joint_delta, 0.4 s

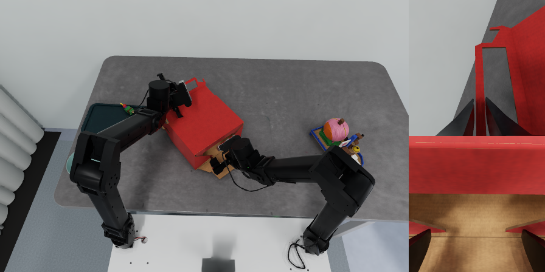R joints 45 98 40 20 5 3, 311 -11 38, 60 49 -63, 63 -78 0, 87. L joints -17 100 64 15 0 62, 507 156 178, 89 -25 -37, -45 -36 -82, 9. Camera -137 34 872, 53 2 -85, 3 -100 -1

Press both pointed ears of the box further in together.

R499485494516518502501 L501500501498503499491
